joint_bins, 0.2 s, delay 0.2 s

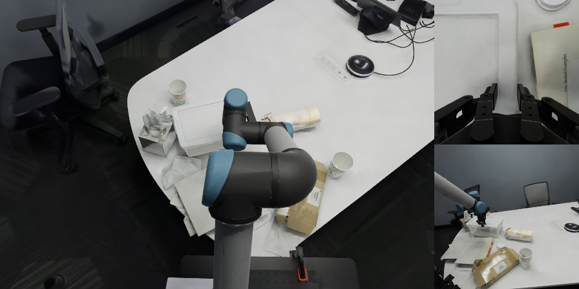R joints -183 -50 97 -143 -88 73, 674 108 158, 11 3 -99, -96 -25 -11, 27. Camera 31 171 1310, 46 -1 -89, -1 -100 0

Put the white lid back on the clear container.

128 130 128 126 128 128 0
